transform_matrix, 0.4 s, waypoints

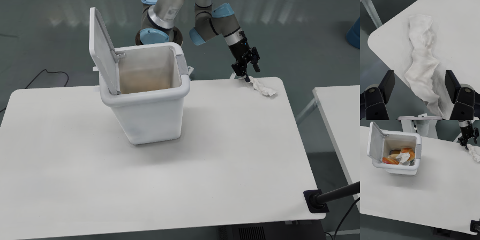R 60 494 40, 23 69 -68, 95 -32 0, 70. Camera 797 476 864, -43 -19 -88, -42 91 1
matrix: 0.214 0.949 0.233 0.060 0.646 -0.317 0.694 0.494 0.732 0.002 -0.681 0.040; gripper: 0.070

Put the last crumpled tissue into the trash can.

matrix: 0.216 0.948 0.232 0.060 0.646 -0.317 0.695 0.495 0.732 0.000 -0.681 0.017; gripper: 0.066
